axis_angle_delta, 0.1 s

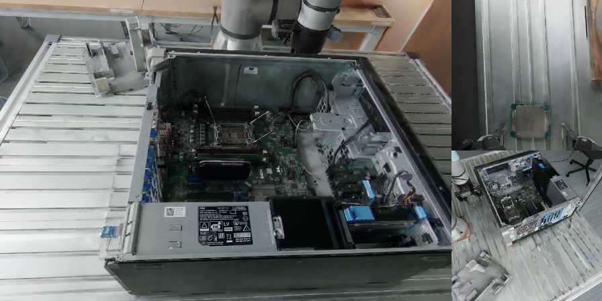R 163 134 27, 1 0 -100, -100 7 -1, 64. Camera 753 -122 494, -62 10 -78, 6 99 8

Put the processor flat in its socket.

position: 0.1 -0.1 -0.5; rotation: -0.45 0.39 -0.80 0.1; gripper: 6.4
